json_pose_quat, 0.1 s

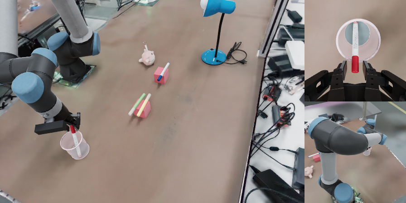R 341 -366 125, -9 14 -99, -85 -53 0, 32. Camera 882 -603 762, -34 56 -76, 90 42 -11
{"arm": {"position": [0.341, -0.366, 0.125], "rotation": [0.042, -0.872, 0.482, 0.073], "gripper": 0.032}}

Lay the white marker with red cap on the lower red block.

{"arm": {"position": [0.340, -0.366, 0.123], "rotation": [0.042, -0.870, 0.485, 0.073], "gripper": 0.000}}
